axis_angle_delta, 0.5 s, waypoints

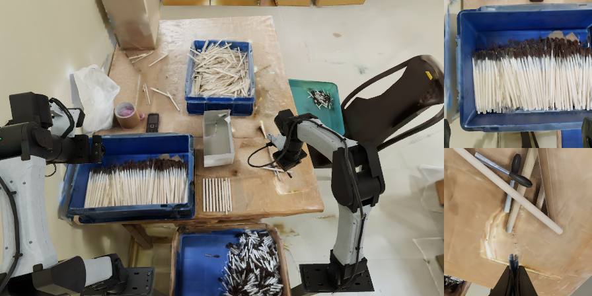R 362 -221 84, -5 -1 -100, 48 -88 -1, 5. L 270 376 355, 48 0 -88, 2 -100 1, 98. Camera -112 26 950, 55 -2 -84, -2 -100 1

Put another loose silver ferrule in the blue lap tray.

right position: -14.5 14.5 0.0; rotation: 0.28 -0.16 0.95 32.3; gripper: 0.0
left position: 0.0 0.0 0.0; gripper: 9.8
